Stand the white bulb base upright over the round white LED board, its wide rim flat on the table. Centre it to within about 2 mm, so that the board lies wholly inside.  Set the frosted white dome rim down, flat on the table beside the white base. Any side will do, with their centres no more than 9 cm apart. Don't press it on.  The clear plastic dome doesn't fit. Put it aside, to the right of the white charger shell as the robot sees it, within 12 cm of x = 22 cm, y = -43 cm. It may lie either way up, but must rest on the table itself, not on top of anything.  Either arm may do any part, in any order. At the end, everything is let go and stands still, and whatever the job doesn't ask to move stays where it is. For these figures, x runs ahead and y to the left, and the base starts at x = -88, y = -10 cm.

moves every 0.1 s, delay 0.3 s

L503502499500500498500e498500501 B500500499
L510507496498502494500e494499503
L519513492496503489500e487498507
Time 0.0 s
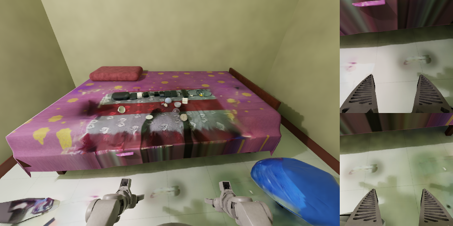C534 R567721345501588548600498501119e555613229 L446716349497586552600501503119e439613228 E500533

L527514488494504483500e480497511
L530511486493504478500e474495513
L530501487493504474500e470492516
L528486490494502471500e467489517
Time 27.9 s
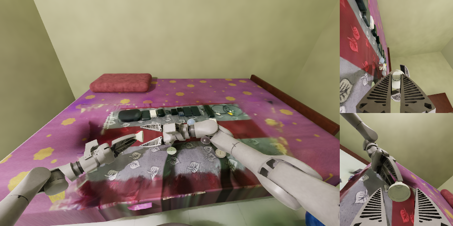C533 R465624389404526513495442581086e570589300 L457621387578492562502401485024e398583266 E500533

R517500500501500498500 L501501500501501502500
R516498500 L500501500501501503500
R517498500501500498500 L499500501502501502500
R513501499
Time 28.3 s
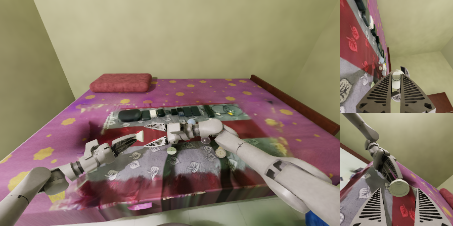C533 R470623388405528513494441580090e574589299 L458621387578493562503401484024e398583266 E500533

R513502501501500496500 L500500502502501503500
R514502503502500494500 L502500501503502506500
R516502505504500493500 L503498501503503506500
R517500506505499493500 L503499501503503506500
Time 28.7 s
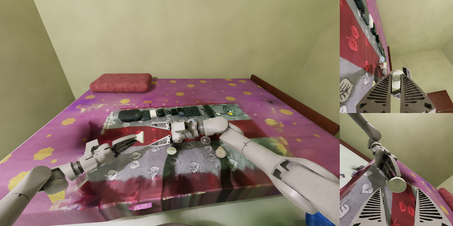C533 R475622389406530513492440579090e578589299 L458622387580494560505402483024e398582267 E500533

R514500505503499495500 L502498502503502505500
R513500505504500494500 L502498502504503505500
R514502506505499493500 L503500501504504506500
R516501507505499492500 L502498502504503507500
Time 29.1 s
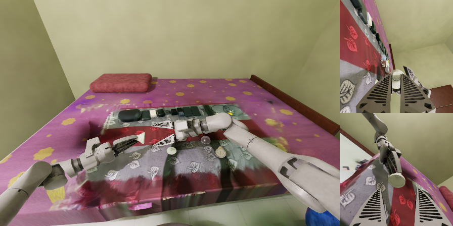C533 R480623390408537514486437576090e581588299 L459622387582497557511403480024e397581268 E500533

R516501507505499492500 L503498502505503508500
R511501505503500494500 L502500501503503506500
R511502504503500494500 L502499501503503505500
R513503505504499492500 L503499501504503506500
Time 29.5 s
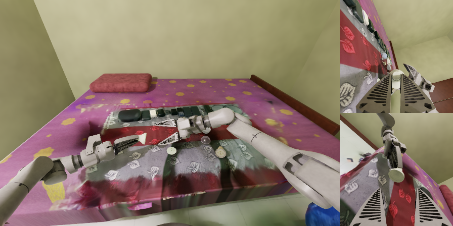C533 R486624393412545516478433571090e585585300 L462622386585503553519405474024e396579271 E500533

R515502506505499492500 L504499502505504507500
R515501507505499492500 L504499501505504507500
R511502504503500494500 L501497503503503505500
R511501505503500494505 L502498501503503505500
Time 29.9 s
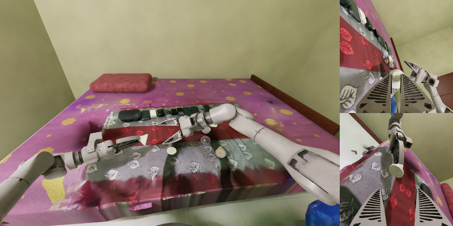C533 R491624395417552518471432567090e587583301 L463623386587507548525408469024e395577272 E500533

R514502505504499493505 L503498501504503506500
R516501507505499492500 L504499501504504507500
R515501507505499491500 L503500501504504508500
R510501504504500494500 L502497502504503505500
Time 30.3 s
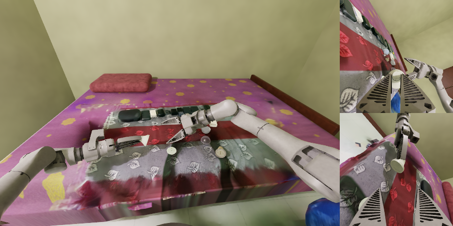C533 R495625397421559520465431563094e590581302 L465623386588512545530411464024e395575274 E500533

R511500504504500495500 L502499501504503505500
R514502506504499493500 L503499501504503506500
R515503507504499492500e509490503 L503498502504504507500
R515500507505499492500e511490502 L504500501504504508500
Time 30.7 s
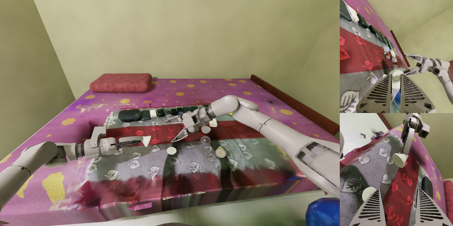C533 R500625399427564523457431558094e592579303 L466624386589517541535416460024e394573275 E500533

R512497508505500495500 L502497502504503505500
R511498507504500495500 L502499502504503505500
R513501506504500493500 L502500501504504506500
R515501507505500492500 L504498501505504507500
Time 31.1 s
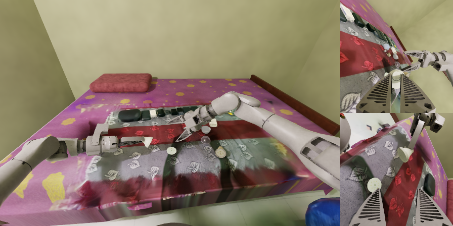C533 R505626402433570526450432553094e595576304 L468624385590523538540421454024e393571277 E500533

R516501506505499492500 L504498502505504507500
R512501504503499494500 L502499502503503506500
R511500504504500494500 L501498502503503505500
R513501505505499492500e509492500 L502500501504503507500
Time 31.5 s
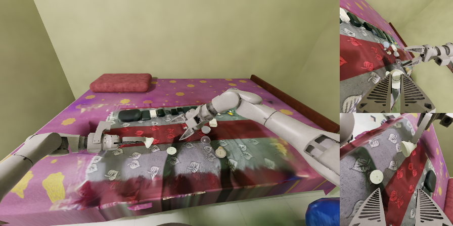C533 R510627404440574530442434549094e596575304 L470624385589529534544426448024e393569278 E500533

R515502505504499492500e509490501 L504499501504504507500
R516497510506500492500 L504500501504504507500e497489505
R511497507504500495500 L502498501503503505500
R510499505503500495506 L500496503504503505500
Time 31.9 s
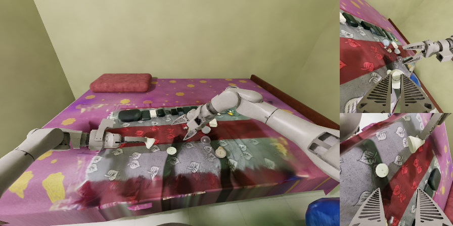C533 R514628405446578532436438545094e598573304 L471625385588534532547431444024e392567279 E500533

R514501506504499493506 L502498502505503506500
R515501506505499492500 L504498502505504507500
R515501506505499492500 L503499502504504508500
R510500504504500495500 L502498502503503505500
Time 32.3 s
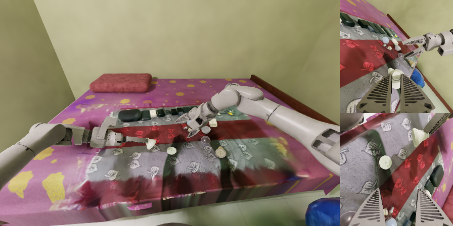C533 R520628409454581537430441540099e600571304 L473625385587540529549438439024e392564281 E500533

R511500504504500495500e508493499 L502499501503503505500
R514502505504500493500e508492500 L502501500504504506500
R516497509506500492500 L503499501504504507500
R515497509506499492500 L503499502504504507500
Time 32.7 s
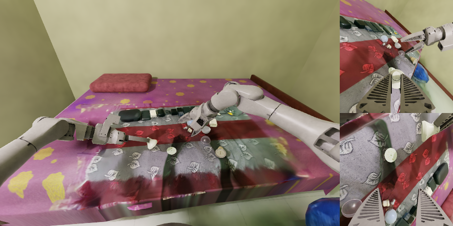C533 R524629410461582541424446536099e601569304 L475625385585546526551445434024e392562282 E500533

R511500504503500495500 L502499502503503505500
R511500504503500495500 L502499502503503505500
R514501505504499493500 L502500501504503507500
R515501506505499492500 L503499501504504508500
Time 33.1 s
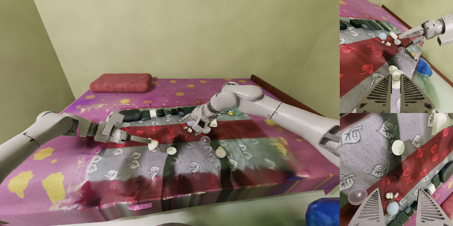C533 R529628413468583546419451532099e603568304 L476626385582552524551452429024e392561284 E500533

R515500506505499492500 L503500500504504507500
R510500504503500494500e505493500 L501498502503503505500
R511500504504500494500e506492500 L501500501503503505500
R513495508506500494500 L502499501504504506500
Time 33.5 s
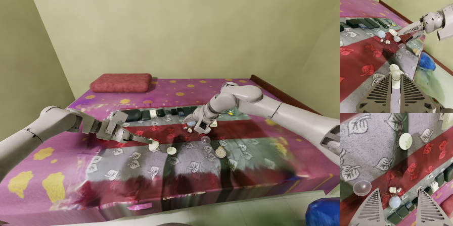C533 R535629415476582551413458527099e604567304 L478626384578558523552460424024e392559285 E500533

R514497508506500493500 L503499501504504507500
R514499507505499492500 L503499502504504508500
R510500504503499495500 L502499502503502505500
R510500504503500495505 L502498502503502505500
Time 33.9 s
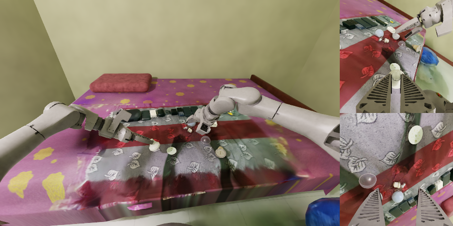C533 R539629417483581556410465524099e606566303 L479627384575563521551467420024e392558287 E500533

R513501505504499493505 L502500501503504506500
R514501505505499492500 L503499501504504507500
R515500505505499492500 L504497502505504507500
R510500503503500495500e504495499 L502499501503503505500
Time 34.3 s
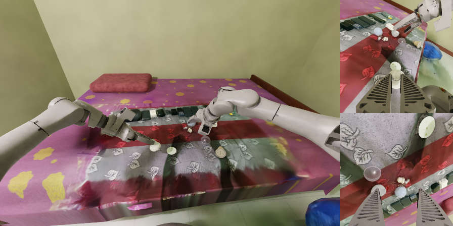C533 R544629420490579560406472521103e606566303 L480628384570568521549474417024e392556288 E500533

R510501503503500495500e504495499 L501498502503503505500
R511496507505500495500 L502499502503503505500
R511497506505500495500 L504498501503503505500
R510500504504500495500 L503499501503503505500
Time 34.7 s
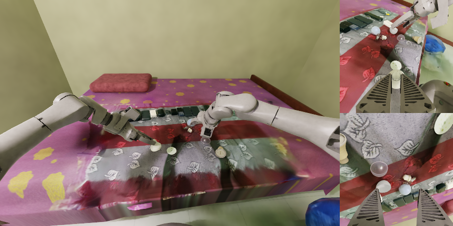C533 R549630421497576564404480519103e607565302 L482628384566573521547482414024e393555290 E500533

R510502503503500495500 L502498502503503505500
R509503502502500495500 L502498502503502504500
R508503501502500496500 L502498502502502504500
R506502501502500497500 L501500501502502504500
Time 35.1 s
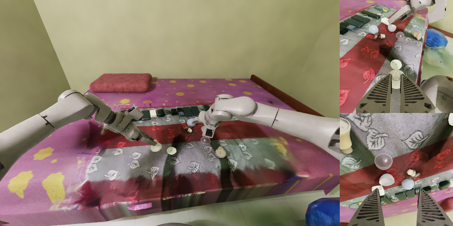C533 R552629424502572569402486517103e608565302 L483628384562576521545488411024e394554292 E500533

R506502501502500497500 L502497502502502503500
R507503500502500497500e503496499 L501499501502502503500
R506503500501500497500e503495500 L501499501502502502500
R505495505502500498500 L501499501502501502500
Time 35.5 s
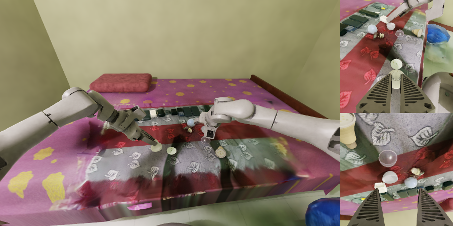C533 R555629425505570572402491516103e608565302 L484628384559578521543492410024e394553294 E500533

R505496504502500498500 L501499501501501502500
R504500502502500498500 L500499501501501502500
R504499502 L500498502501501502500
R503500501501500499500
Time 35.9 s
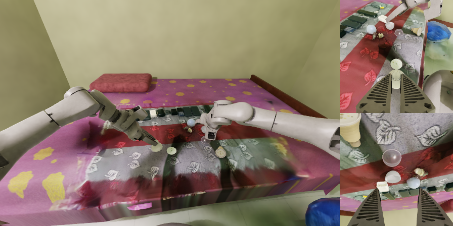C533 R557630425507569572401494515103e609564302 L484629384557580521542495409024e395552294 E500533

R503501500501500498500 L501499501501501502500
R503501500
R502501500
R502501500501500499500 L499499501501501501500
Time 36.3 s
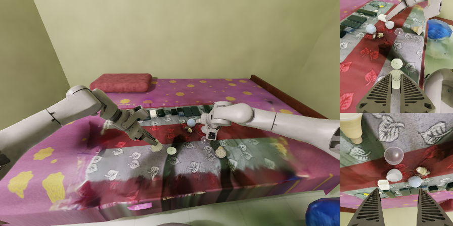C533 R558629426509567574401496515103e609564302 L485629384555581521541496409024e395552295 E500533

R503501500
R503502499501500499500 L501498500501501501500
R503502499
R503503499501500499500e502496500 L500499501501501502500
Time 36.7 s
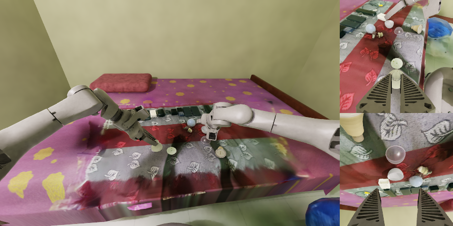C533 R559629427509566575401498515103e609565301 L485629384555581521540497408024e395552296 E500533

R503502500
R502495504502500499500 L501499501
R502496503 L501499500501501501500
hold
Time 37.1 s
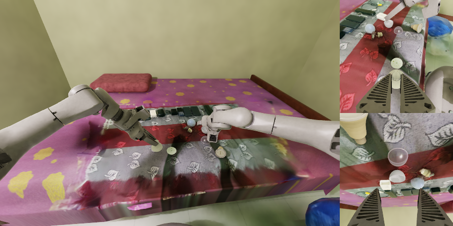C533 R560631426511565575401499514103e609564301 L485628384553582521539499408024e396551296 E500533

hold
hold
hold
hold
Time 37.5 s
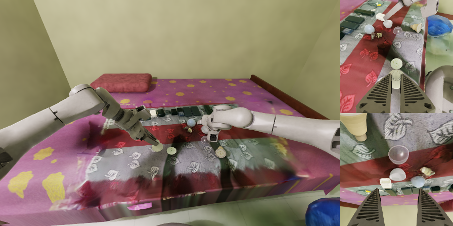C533 R560630427511565576401500514103e610564301 L486628384553582522538499408024e396551297 E500533

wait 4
L504502502
L509503504
L513504506
L514503507
L514503507
L514503507
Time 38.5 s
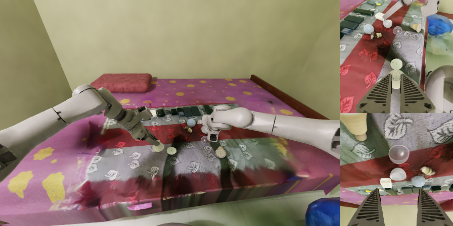C533 R561630427511564576401500515103e610564301 L488630385553582521538500408024e398552298 E500533

L514503507
R500502501500500499495 L514504507
R500505502499501499495 L514504507
R500507502499501500494 L514504507
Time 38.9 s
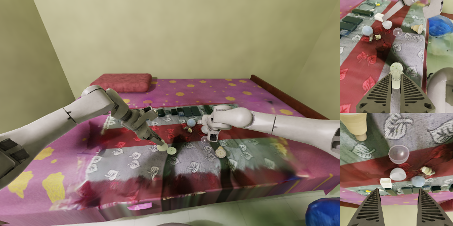C533 R561630427511564576401500515103e609564301 L493631387553582521538500408024e401554302 E500533

R500508502 L514504507
R500509501498501500500 L513504506
R499508500e497497504 L509502504
R499511501498501500495 L507503504
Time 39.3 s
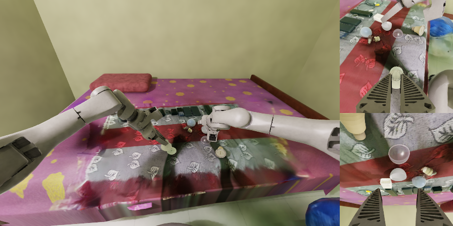C533 R561631428512564576401501515095e608564302 L499633389553582521538500408024e405555305 E500533

R500508507499501501495 L506506504
R499512507499501501493 L507507504
R499515505498501501494 L507506504
R499515503 L507505503
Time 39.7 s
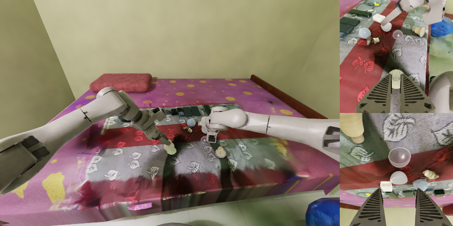C533 R561635430513566574401501516089e606564304 L501635390552582521538499408024e408556307 E500533

R500516503 L505506502
R500517504 L504508502
R500516505 L503510501
R500512503 L502507500
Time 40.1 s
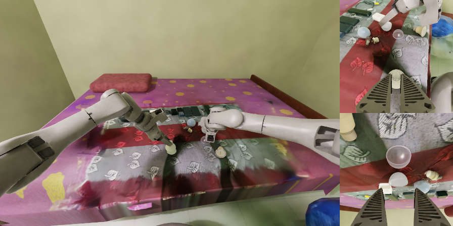C533 R562639432513567573402500517083e604565305 L503637391553582522538500408024e409557308 E500533

R500511503 L502506500
R500512505 L502507501
R500511504 L502507500e500499500
R500509503 L501506500e500498500
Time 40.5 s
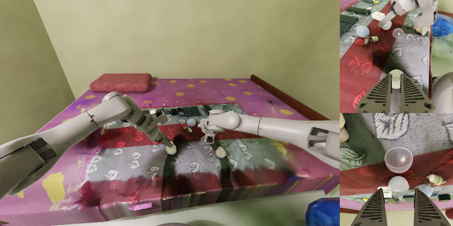C533 R562643435513567573402500517083e601567306 L504640392553582522538500408024e410558308 E500533

R500507501 L500501502
R499506500 L501500502
R499504499499500500495
R499504498499500500495
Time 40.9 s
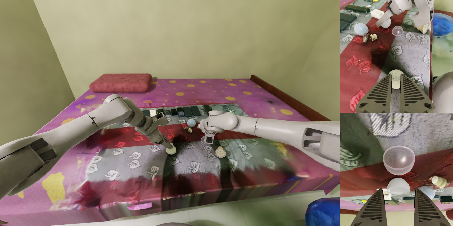C533 R562646437513567573402500517083e600568306 L504643391552582522538500408024e410558308 E500533

R499503498500500500493 L502499501
R499503498500500500493 L502499501
R499503498499500500493
R500503498499500500493 L502499500
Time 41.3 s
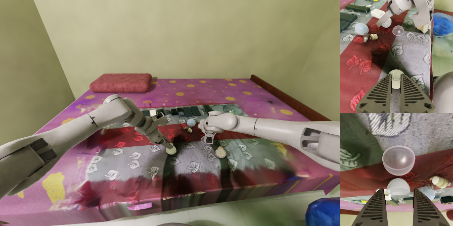C533 R562646437513567573402500517075e599568307 L504643392552582522538500408024e410558308 E500533

R500503497499500500493 L502499500
R500503498499500500495
R500503498
R500503498
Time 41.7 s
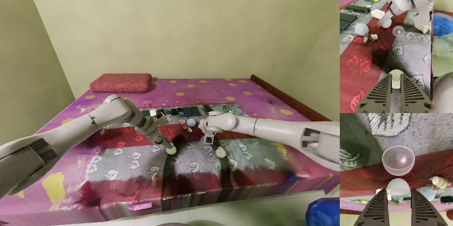C533 R562646437513567573402500517062e599568307 L504643392553582522538500408024e410558308 E500533

R499503498
R499503498499500500495
R499503497499500500495
R500503497499500500495
R500503497499500500507
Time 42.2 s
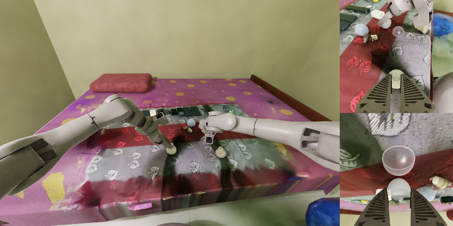C533 R562646437513567573402500518061e599568307 L504643392553582522538500408024e410558308 E500533

R499503497
R499503497
R500503497
R499499497
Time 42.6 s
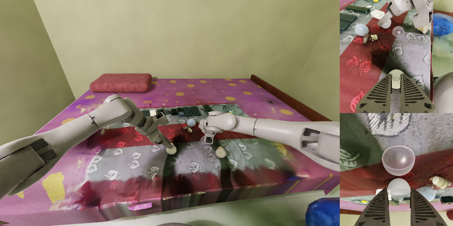C533 R562646437513567573402500518061e599568307 L504643392553582522538500408024e410558308 E500533

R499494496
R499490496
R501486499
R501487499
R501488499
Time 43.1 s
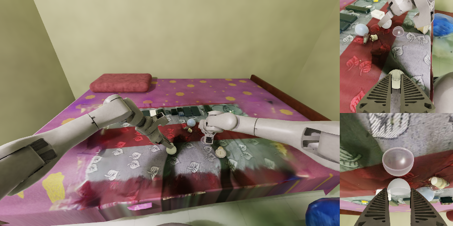C533 R562645436513567573402501517061e600567307 L504643392553582522538500408024e410558308 E500533

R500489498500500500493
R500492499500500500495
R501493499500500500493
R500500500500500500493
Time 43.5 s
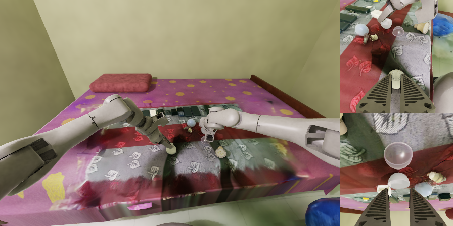C533 R562640436513567573401501517053e601566307 L504643392553582522538500408024e410558308 E500533

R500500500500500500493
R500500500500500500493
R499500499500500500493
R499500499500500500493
